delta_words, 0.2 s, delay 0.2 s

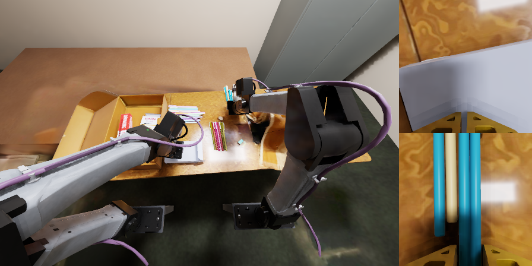R 184 552 430, -1 84 55, 100 0 1, 14. L -102 524 190, 5 96 27, 99 -1 -15, 0. Camera 565, 1 89 46, 100 -1 0

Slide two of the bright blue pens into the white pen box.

R up 27 away 4 tipaway 4 close 4 L left 5 down 11 near 8 tipnear 2 tipleft 1
